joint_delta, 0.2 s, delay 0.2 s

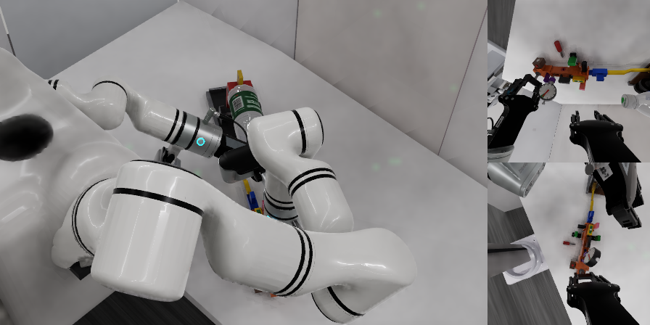R joints 39 97 -125 -100 -129 -96 172, 262 -160 76, 0 1 -100, 94 -35 0, 38. L joints -14 -118 126 89 149 25 -1, 393 -56 129, 58 -66 -47, 66 72 -20, 39. Camera -194 -531 1012, 47 46 -75, 70 -71 0

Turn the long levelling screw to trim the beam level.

R527480537459541446529499 L500500500500500500500501
